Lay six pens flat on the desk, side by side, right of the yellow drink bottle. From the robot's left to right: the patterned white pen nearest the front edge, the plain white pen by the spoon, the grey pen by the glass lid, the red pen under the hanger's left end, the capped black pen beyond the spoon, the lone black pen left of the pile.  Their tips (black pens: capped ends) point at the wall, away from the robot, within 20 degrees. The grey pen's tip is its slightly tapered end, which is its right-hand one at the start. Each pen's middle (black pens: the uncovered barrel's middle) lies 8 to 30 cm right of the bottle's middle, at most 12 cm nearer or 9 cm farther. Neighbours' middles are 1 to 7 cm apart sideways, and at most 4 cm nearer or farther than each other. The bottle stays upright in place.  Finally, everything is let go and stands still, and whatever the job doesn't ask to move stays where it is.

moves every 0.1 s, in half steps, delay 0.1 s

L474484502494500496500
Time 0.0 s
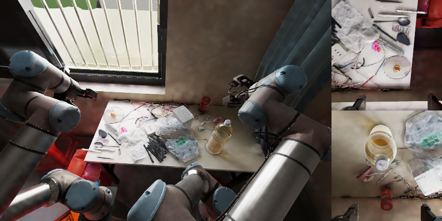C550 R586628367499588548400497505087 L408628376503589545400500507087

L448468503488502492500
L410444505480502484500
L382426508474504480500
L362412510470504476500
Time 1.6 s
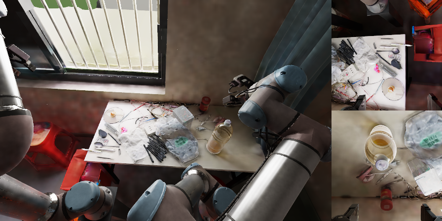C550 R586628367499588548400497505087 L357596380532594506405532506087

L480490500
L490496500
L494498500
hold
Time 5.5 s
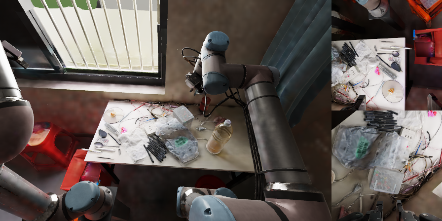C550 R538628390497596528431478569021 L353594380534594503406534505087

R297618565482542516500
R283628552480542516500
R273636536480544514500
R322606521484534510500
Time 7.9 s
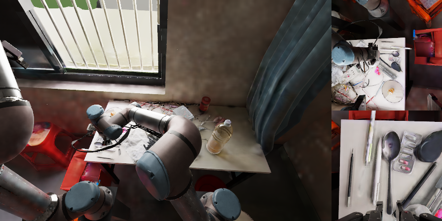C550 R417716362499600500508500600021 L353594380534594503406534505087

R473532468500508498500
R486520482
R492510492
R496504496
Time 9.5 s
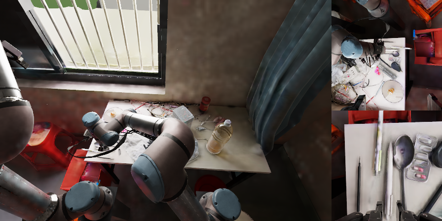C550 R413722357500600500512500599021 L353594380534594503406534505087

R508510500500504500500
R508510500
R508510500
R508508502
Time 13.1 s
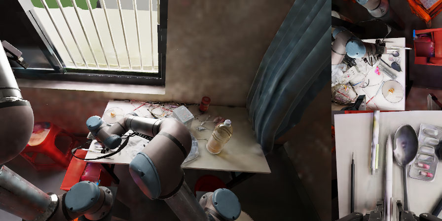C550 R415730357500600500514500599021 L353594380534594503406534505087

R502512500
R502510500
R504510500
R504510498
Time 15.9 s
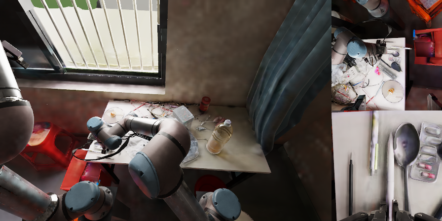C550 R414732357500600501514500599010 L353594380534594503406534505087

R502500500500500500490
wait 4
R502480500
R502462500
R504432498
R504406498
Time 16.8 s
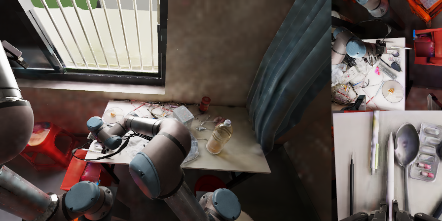C550 R415730357500600501514499599010 L353594380534594503406534505087

R508378498
R514358498
R526346494
R538340491
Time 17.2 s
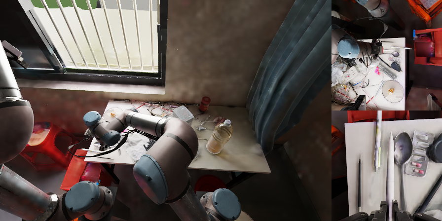C550 R416717356500600501514500599010 L353594380534594503406534505087

R550352487
R558366485
R558394485
R560418485
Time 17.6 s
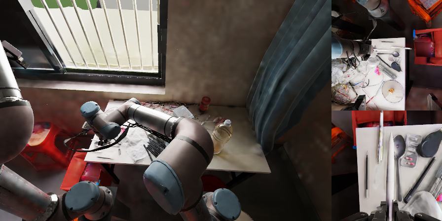C550 R421699355500600501514499599010 L353594380534594503406534505087

R544446487
R530468492
R518482494
R510492498
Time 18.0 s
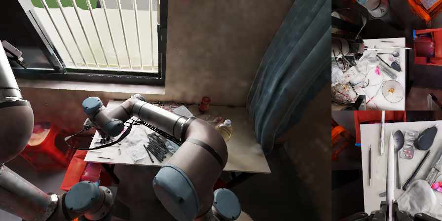C550 R426692354500600501514499599010 L353594380534594503406534505087

R504496498
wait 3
R508496506
R526488528500506500490
R559474559500514500490
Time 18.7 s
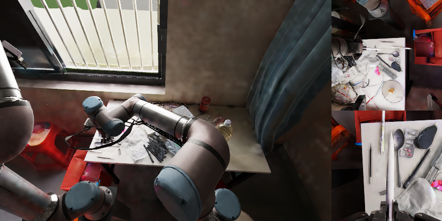C550 R427691354500600501514499599010 L353594380534594503406534505087

R600458596500522500490
R644440630500532500490
R693424657500542500490
R662438625500536500490
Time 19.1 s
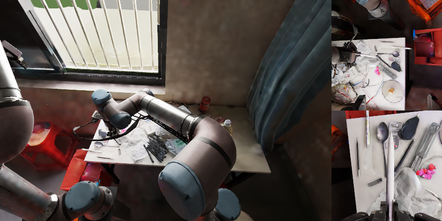C550 R438686364500600501522499598010 L353594380534594503406534505087

R698428635498542500490
R738418636498548500490
R698432607498540500490
R744422608500548500490
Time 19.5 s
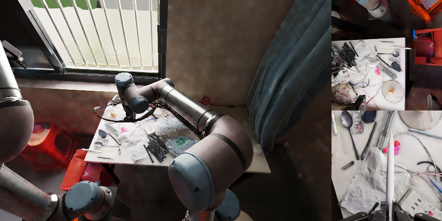C550 R461677381500600501539500592010 L353594380534594503406534505087

R683442575500536500490
R735430576500544500490
R783418567500554500490
R739432550500546500490
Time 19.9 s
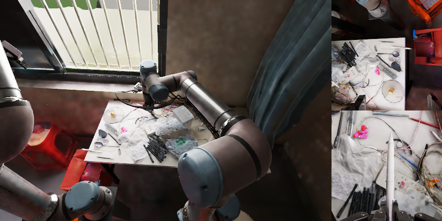C550 R487669392500600501555500584010 L353594380534594503406534505087

R779422534500554500490
R706442517500540500490
R748432498498550500490
R780426473498558500490
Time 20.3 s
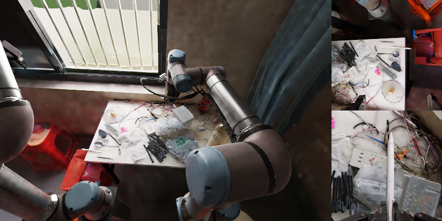C550 R518660398500600501571500571010 L353594380534594503406534505087

R730440472498548500490
R753434446500556500490
R759432420500560500490
R705446429500550500490
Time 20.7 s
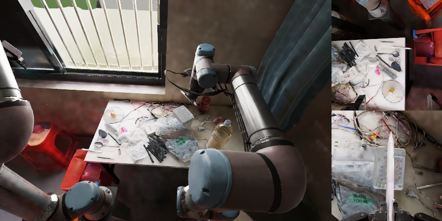C550 R548652395500600500584500553010 L353594380534594503406534505087

R712444405500554500490
R706446387500556500490
R706446367500560500490
R694448353500562500490
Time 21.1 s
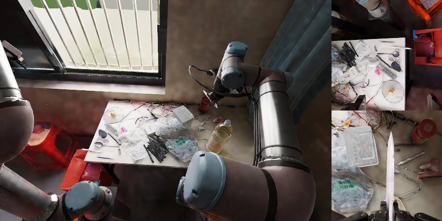C550 R575645384500600500594500533010 L353594380534594503406534505087

R670452349500560500490
R640460358498554500490
R610468372498548502490
R580476395500538502490
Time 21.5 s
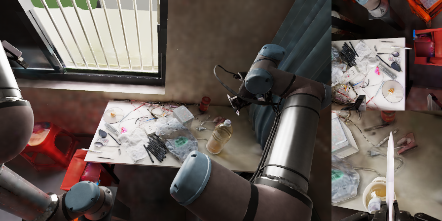C550 R597638367500600500600500508010 L353594380534594503406534505087

R555484423500528500490
R533490451500518500490
R518496472500510500490
R510498486
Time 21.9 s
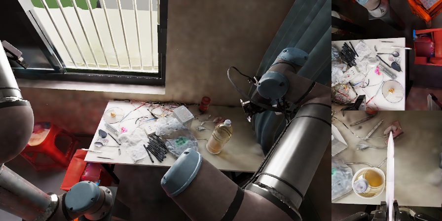C550 R605636356500600500600500495010 L353594380534594503406534505087

R504500492
R502500496
hold
hold
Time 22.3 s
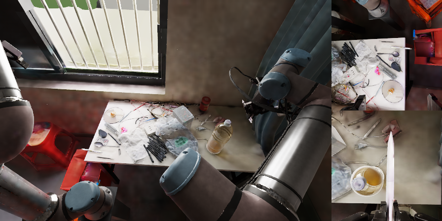C550 R605636355500600500600500494010 L353594380534594503406534505087

hold
R506508502
R518528506
R536560511
R560598517
R578638519
R592676515
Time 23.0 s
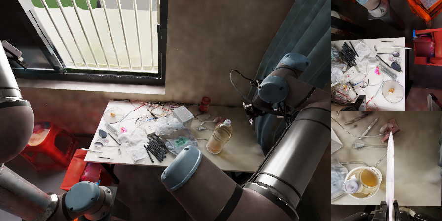C550 R609642356500600500600500494010 L353594380534594503406534505087

R600710504
R598736490
R574688487
R564698473
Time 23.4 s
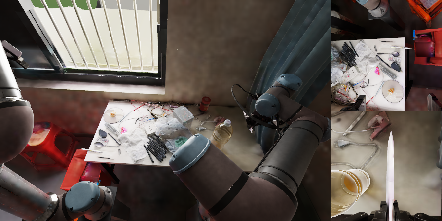C550 R621665357500600500600500494010 L353594380534594503406534505087

R551706459
R543724443
R527732430
R511726418
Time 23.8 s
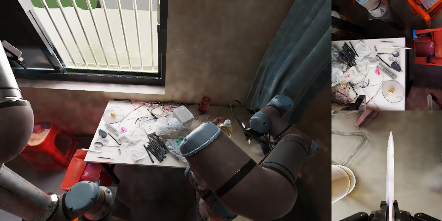C550 R628690353500600500600500494010 L353594380534594503406534505087

R493708414
R479682416
R469652422
R467618435
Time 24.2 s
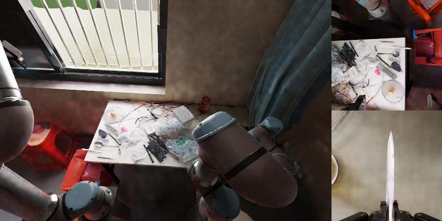C550 R628715343500600500600500494010 L353594380534594503406534505087

R471584452
R479552468
R488530482
R494516492
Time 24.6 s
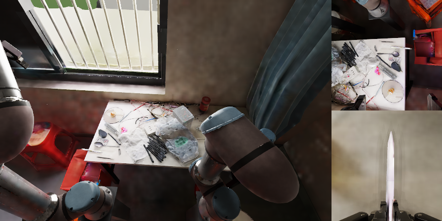C550 R625727336500600500600500494010 L353594380534594503406534505087

R498508496
R500504500
hold
hold
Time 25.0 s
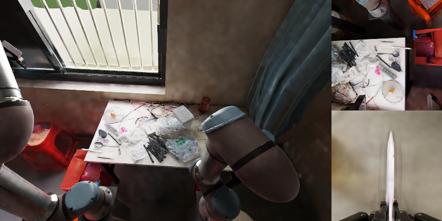C550 R624728336500600500600500494010 L353594380534594503406534505087

hold
R500512500
R500524500
R500526500
R498522500
R500516500500500500514
R500510500500500500507
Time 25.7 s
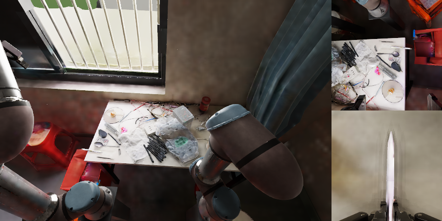C550 R624731336500600500600500494010 L353594380534594503406534505087

R500506500500500500507
R500502500500500500507
hold
hold
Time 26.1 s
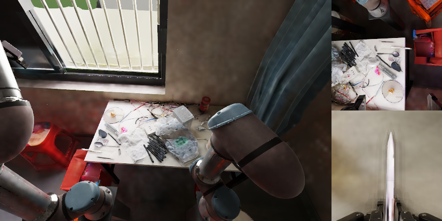C550 R624732336500600500600500494018 L353594380534594503406534505087

hold
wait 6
R500478500
R500458500
R500422500
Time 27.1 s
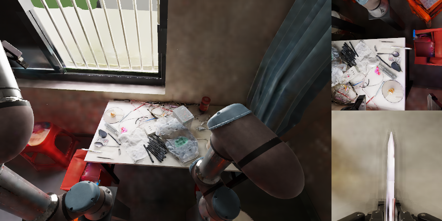C550 R624731335500600500600500494017 L353594380534594503406534505087

R502392502
R496360502
R490336502
R478320504
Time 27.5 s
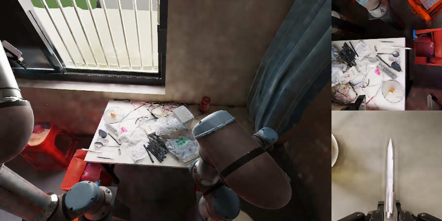C550 R624720336500600500600500494017 L353594380534594503406534505087

R478358504
R470354506
R456354509
R442342511
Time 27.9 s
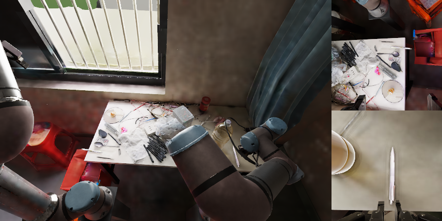C550 R621701336500600500600500494017 L353594380534594503406534505087

R422336515
R434372511
R424374513
R410378515
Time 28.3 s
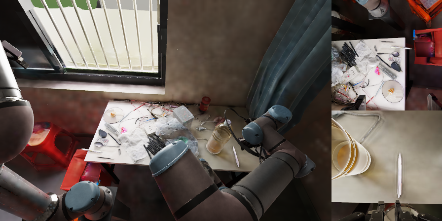C550 R614683338500600500600500494017 L353594380534594503406534505087

R392374520
R372372522
R396402518
R388406518
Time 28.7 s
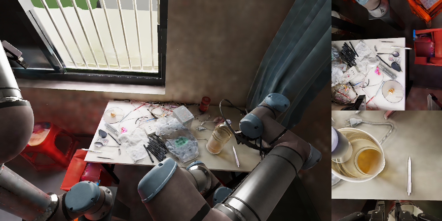C550 R602669340500600500600500494017 L353594380534594503406534505087

R382408520
R366400524
R354394526
R386416520
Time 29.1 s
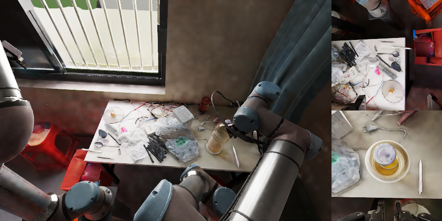C550 R587657343500600500600500494017 L353594380534594503406534505087

R382416520
R388420520
R384418522
R396426520
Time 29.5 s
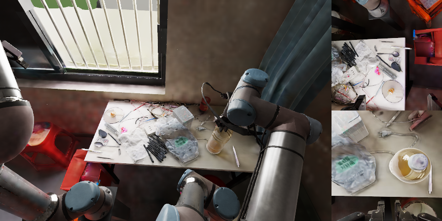C550 R573647345500600500600500494017 L353594380534594503406534505087

R408434517
R436454513
R458470509
R478484504
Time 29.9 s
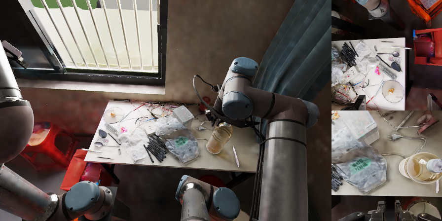C550 R561639347500600500600500494017 L353594380534594503406534505087

R490492504
R496496502
hold
hold
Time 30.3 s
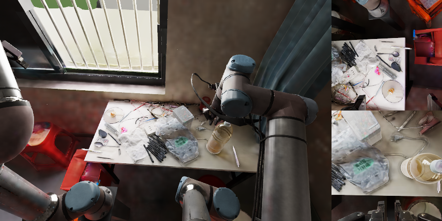C550 R559638347500600500600500494017 L353594380534594503406534505087

hold
R496498510500496500500
R487500532500490500500
R467502567500476500500
R440508607500462500500
R398520648500446500500
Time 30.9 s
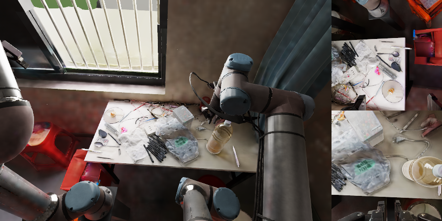C550 R558638351500600500600500498017 L353594380534594503406534505087

R349538682500432500500
R366536650500444500500
R317558663500434500500
R259586664502426500500
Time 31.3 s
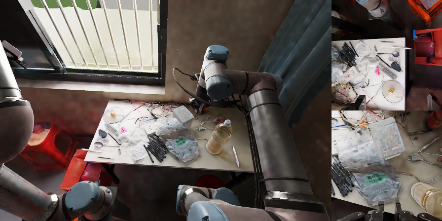C550 R544641369500600499598500521017 L353594380534594503406534505087

R294576629502440500500
R228608626502428500500
R289586585500446500500
R219622575500434500500
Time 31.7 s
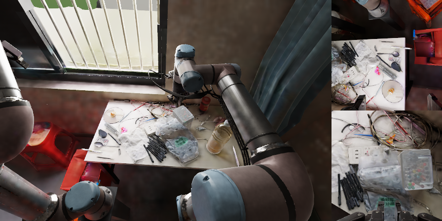C550 R518650386500600500588500547017 L353594380534594503406534505087

R279596548500450500500
R204638529500436500500
R268610512500452500500
R198654481500438500500
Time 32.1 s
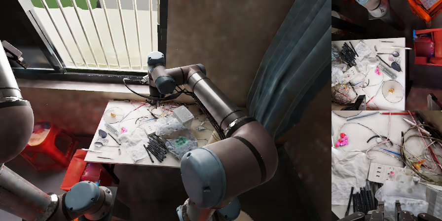C550 R488664394500600500574500567017 L353594380534594503406534505087

R266624476500452500500
R324594477500464500500
R273630444500454500500
R325602451500464500500
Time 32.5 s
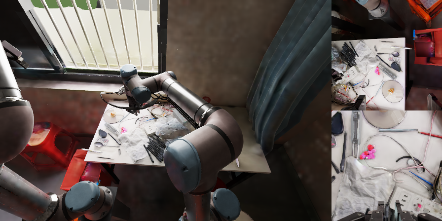C550 R459678392500600499559500581017 L353594380534594503406534505087

R254654406500450500500
R307624419500460502500
R266660378500450502500
R322624399500462502500
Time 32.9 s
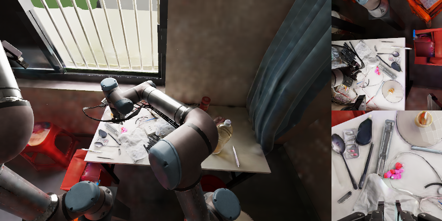C550 R434693383501600500543500590017 L353594380534594503406534505087

R300650365500456500500
R352614394500468500500
R344628373500464500500
R358626370500466500500
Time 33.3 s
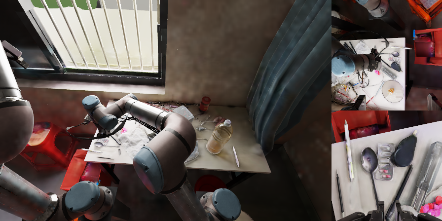C550 R411710370500600499528500596017 L353594380534594503406534505087

R382608386500470500500
R417580415500478500500
R449550447500488500500
R474528472502494500500
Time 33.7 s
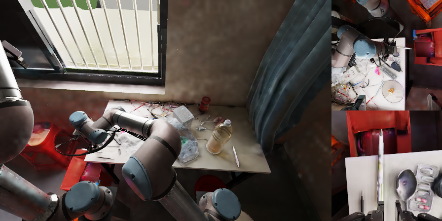C550 R397722356501600499516501599017 L353594380534594503406534505087

R486514486
R494506494
R496504498
hold
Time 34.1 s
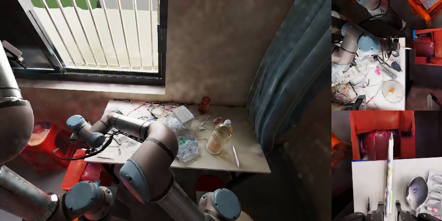C550 R395725354501600500514500599017 L353594380534594503406534505087

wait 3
R492512502500504500500
R486520502500508500500
R484520502500508500500
R488528502500506500500
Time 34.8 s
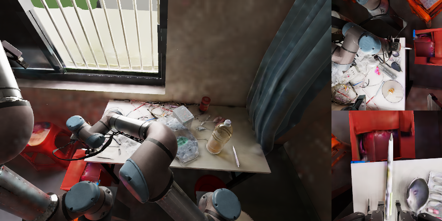C550 R394726354501600500515500599017 L353594380534594503406534505087

R492534500
R496532500
R498530500
R500526500
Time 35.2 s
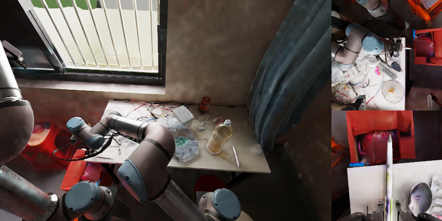C550 R393729354500600500517500599017 L353594380534594503406534505087

R502520500
R502512498
R502508498498502500483
R502504498498500500483
